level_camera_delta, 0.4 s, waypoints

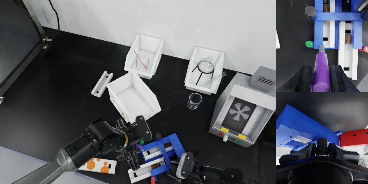R 132 724 126, -65 70 29, -40 0 -92, 22. L -8 628 182, 35 92 15, 36 2 -93, 17. Camera 790, 0 84 54, 100 -1 0

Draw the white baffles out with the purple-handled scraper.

R500500500500500500478 L514490498502499494483
